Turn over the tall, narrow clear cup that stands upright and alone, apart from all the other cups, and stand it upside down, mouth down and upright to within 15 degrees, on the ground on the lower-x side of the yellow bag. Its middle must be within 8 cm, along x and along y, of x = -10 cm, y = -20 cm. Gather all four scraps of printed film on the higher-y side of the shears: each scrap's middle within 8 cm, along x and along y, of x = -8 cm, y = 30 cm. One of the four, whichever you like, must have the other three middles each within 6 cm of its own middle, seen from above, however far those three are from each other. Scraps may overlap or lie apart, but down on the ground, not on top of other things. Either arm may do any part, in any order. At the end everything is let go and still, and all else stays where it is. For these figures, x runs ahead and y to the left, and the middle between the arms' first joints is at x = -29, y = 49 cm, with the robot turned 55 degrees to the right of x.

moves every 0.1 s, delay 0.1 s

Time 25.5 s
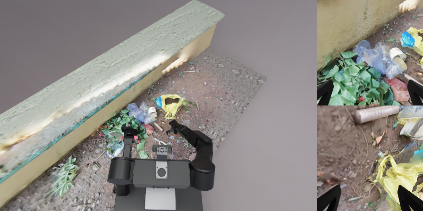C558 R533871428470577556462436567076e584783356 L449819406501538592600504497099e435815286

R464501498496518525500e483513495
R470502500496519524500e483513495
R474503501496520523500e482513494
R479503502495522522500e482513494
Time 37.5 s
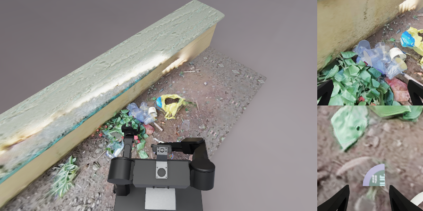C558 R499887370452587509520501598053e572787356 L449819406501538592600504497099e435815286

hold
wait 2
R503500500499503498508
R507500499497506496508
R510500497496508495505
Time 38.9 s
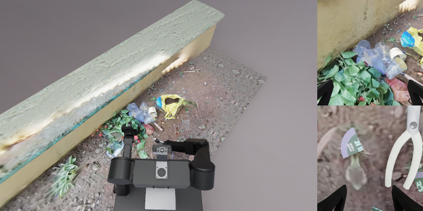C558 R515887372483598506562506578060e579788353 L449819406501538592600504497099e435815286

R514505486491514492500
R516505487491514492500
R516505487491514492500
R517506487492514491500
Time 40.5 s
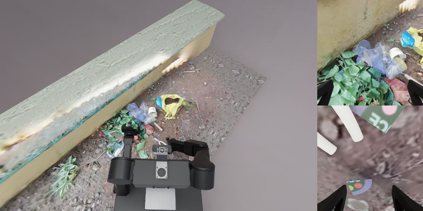C558 R537893370510598483592497540060e578791350 L449819406501538592600504497099e435815286

R493509488
R492507487
R490505488
R490505488
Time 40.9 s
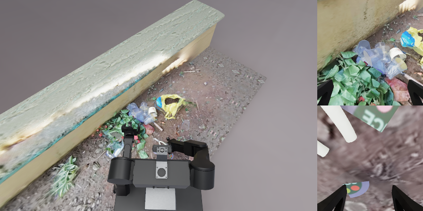C558 R538894370511598483592496539060e577792349 L449819406501538592600504497099e435815286

R490505488
R489505488
R492504491
R496502496
hold
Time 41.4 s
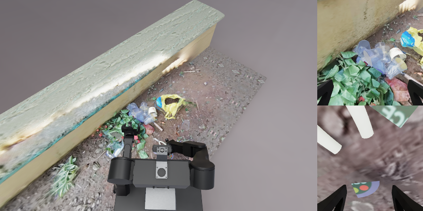C558 R535896367510598482592498540060e576793349 L449819406501538592600504497099e435815286

hold
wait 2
R501503494498498500500
R502505489497495500500
R502506486497496500500
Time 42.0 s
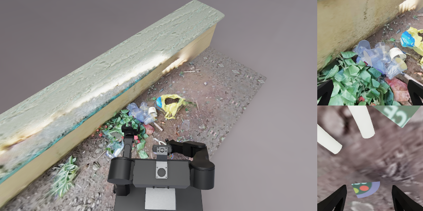C558 R535896366509598481591500542060e576793348 L449819406501538592600504497099e435815286

R502507484497498499500
R502506487
R502505489
R501503491499499500500
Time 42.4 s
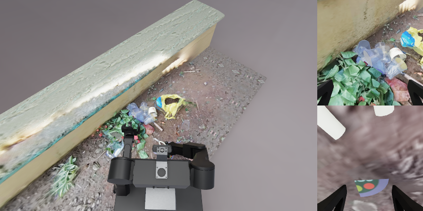C558 R535898361510597478591501543060e576794347 L449819406501538592600504497099e435815286

R500503492
R501503492499499499484
R502503492498499499484
R500503492498499500491
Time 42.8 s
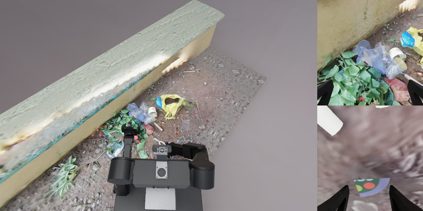C558 R535899360510597478591500542044e576795347 L449819406501538592600504497099e435815286

R501501494
R500499495499499500488
R500499497500499500488
R501499500500499500494
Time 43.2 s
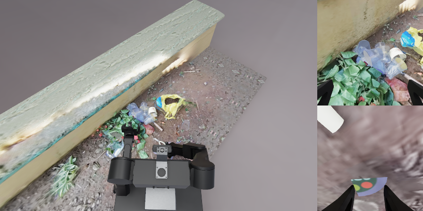C558 R535899360510597477591500542037e576795346 L449819406501538592600504497099e435815286

R502497504
R502494512502499500500
R502492519504499500500
R503491520504499500506
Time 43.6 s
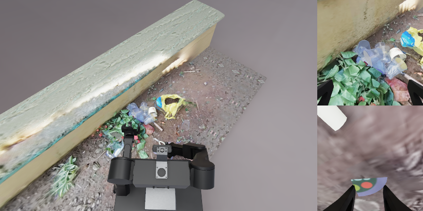C558 R535899359510597477591501542037e576794347 L449819406501538592600504497099e435815286

R502491521504499500500
R502482520504499500500
R502474517503499499500
R503479515503499500500
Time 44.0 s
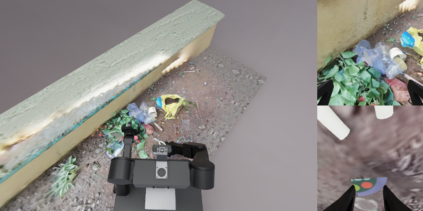C558 R534894362510597478591500543037e576793348 L449819406501538592600504497099e435815286

R506489515503499500500
R507495509
R508496509
R507496509
R508496509
R506496509
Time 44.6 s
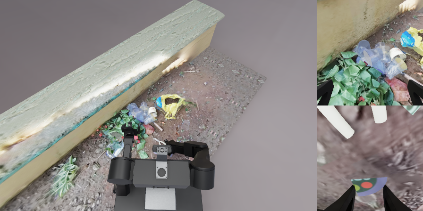C558 R534892364510597480590500543037e578792349 L449819406501538592600504497099e435815286

R504497506
R501498502
hold
hold
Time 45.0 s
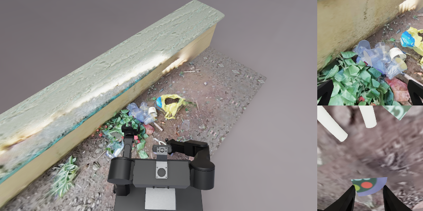C558 R535891366510598481590499543037e579791350 L449819406501538592600504497099e435815286

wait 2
R494498500
R488495499501500501500
R472493498
R459493495502499503500
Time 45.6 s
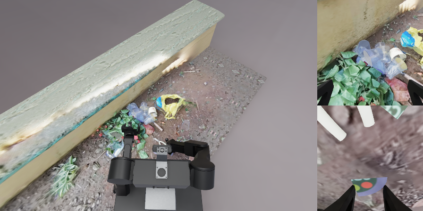C558 R535890366512598481591497542037e578791350 L449819406501538592600504497099e435815286

R456493495502498504500
R451496491501498505500
R456500492501499503500
R455503490501499503500
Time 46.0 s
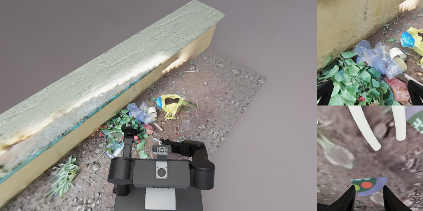C558 R520887366508598485590499543037e570792351 L449819406501538592600504497099e435815286

R456508490
R459515486500500501500
R467517484
R474518484499500501500
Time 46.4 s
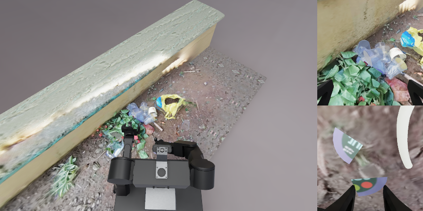C558 R506890366507599488590499543037e559794350 L449819406501538592600504497099e435815286

R482519488
R491515489498501499518
R493508489498501500518
R493504490498500501511
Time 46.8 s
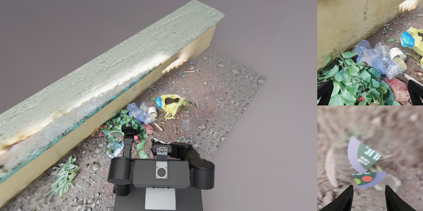C558 R503894366507599489590498543052e552796349 L449819406501538592600504497099e435815286

R493503489
R494503489
R494503490
R493503491
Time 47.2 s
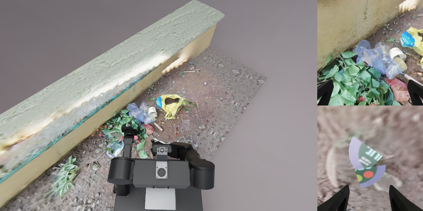C558 R502895365506599489590499543053e552796349 L449819406501538592600504497099e435815286

R494496494
R496490497
R502478501
R509470505
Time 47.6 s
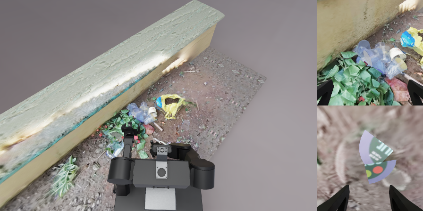C558 R499891361506599485590501543053e553796348 L449819406501538592600504497099e435815286

R513479510
R508489515503499500500
R503495509
R503497507
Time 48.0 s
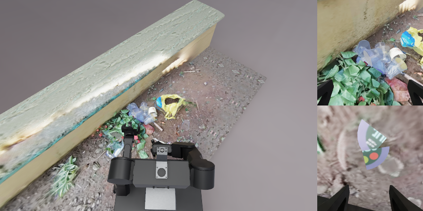C558 R502887362506599486591501542053e558795350 L449819406501538592600504497099e435815286

R503497507
R503497507
R502497506
R503498505
R503500502
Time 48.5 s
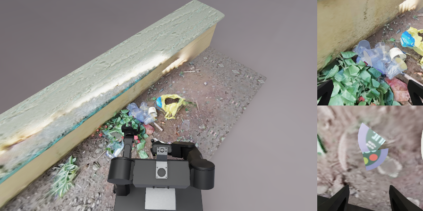C558 R502886363505599487590501543053e558795350 L449819406501538592600504497099e435815286

R503500501
R503500501
R503500501
hold
hold
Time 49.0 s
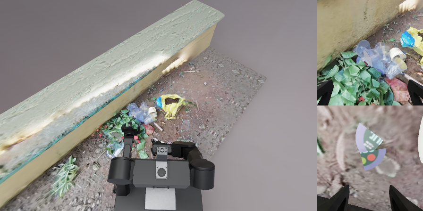C558 R503886363506599487590500543053e558795350 L449819406501538592600504497099e435815286

hold
hold
R505500505501498502513
R510501509503496503513
R523502518505493504508
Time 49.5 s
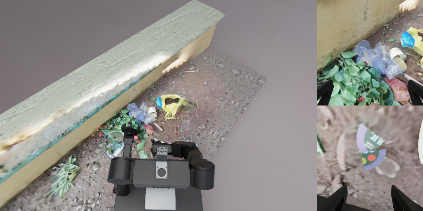C558 R504886365504599489589501546065e561794351 L449819406501538592600504497099e435815286

R529502523506491505500
R533501526507491505500
R531501525507490505500
R523501518505492504500
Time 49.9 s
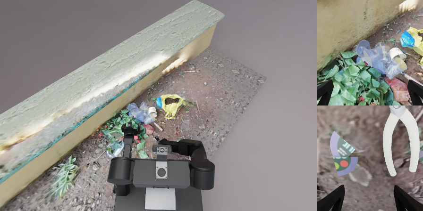C558 R515887374496600499581503559066e572790352 L449819406501538592600504497099e435815286

R522502517505493505500
R524502521507490506500
R528503520505493503500
R533503522505494502500
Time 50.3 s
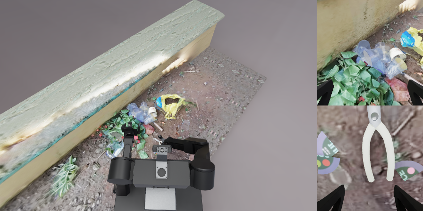C558 R523887381487599506572505569066e580787354 L449819406501538592600504497099e435815286

R530503524507492505500
R528503520505494503500
R534504522505494502500
R531504524507491504500
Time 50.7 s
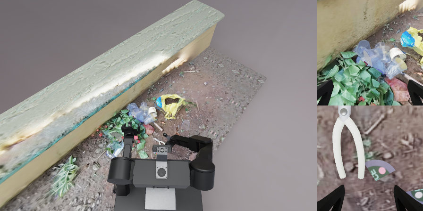C558 R530887388479597512563504578066e585783355 L449819406501538592600504497099e435815286

R531504522506494502500
R531508521504497501500
R525511517503496502500
R522513516504497500500
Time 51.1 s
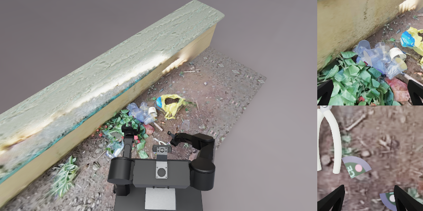C558 R542889396470594517553502585066e587781356 L449819406501538592600504497099e435815286

R513510514503497500500
R502506510502497502500
R499506509
R501507507501499500500
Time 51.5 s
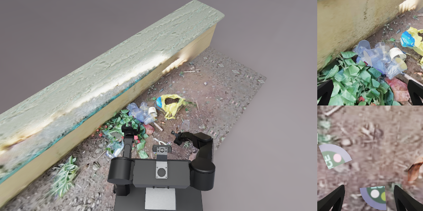C558 R547892400468593519550499586066e583781357 L449819406501538592600504497099e435815286

R500508505
R498508503500499500500
R497508502500499501500
R498509501500499501500
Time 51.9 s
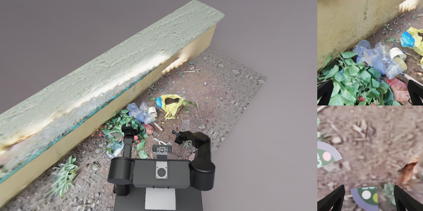C558 R549894402467592520549499587066e579782358 L449819406501538592600504497099e435815286

R499509499
R497507497
R495505496
R493505494
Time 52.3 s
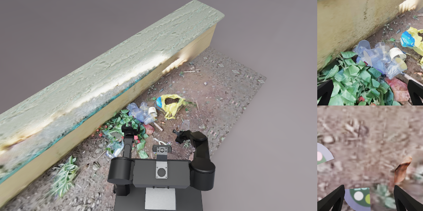C558 R550894404467592521549498587066e576783359 L449819406501538592600504497099e435815286

R492505494
R491504494
R491505494
R492505494
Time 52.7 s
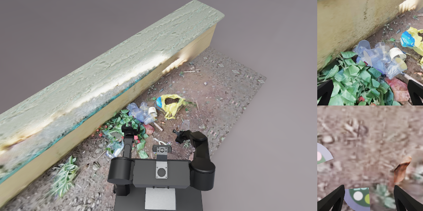C558 R550894404467592521549498587066e576783359 L449819406501538592600504497099e435815286

R496504494
R500503494
R502501497
hold
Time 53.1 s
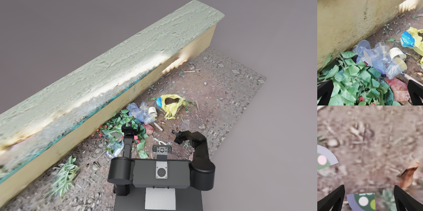C558 R548895403467592520548498588066e575784358 L449819406501538592600504497099e435815286

R502501499
R502501499
R503500500
R502500500
R502500501
R502500501
R502500501
hold
R504503495
R506505490
R506507486498501499500
R502507485
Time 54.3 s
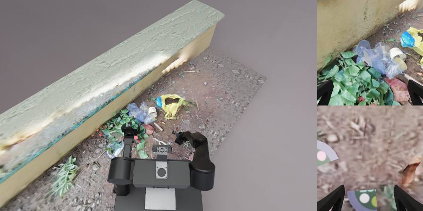C558 R551897400468593519549499587066e576784357 L449819406501538592600504497099e435815286

R495505491
R495504492498499502500
R497504493
R499505494
